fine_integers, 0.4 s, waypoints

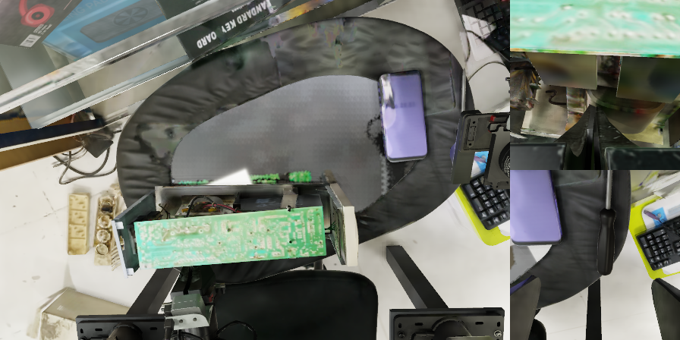R 368 -305 138, 33 0 -94, 2 -100 1, 86. L 213 148 70, 98 11 -17, 11 -99 0, 0. Camera 467 -13 784, -18 7 -98, -5 -100 -6
36834,-30527,13780,30910,278,5267,8620,21345,14764,6984,-23502,-1321,-19734,0

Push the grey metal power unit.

36847,-30527,13800,30905,280,5291,8700,21076,15300,3785,-24524,-865,-19011,0
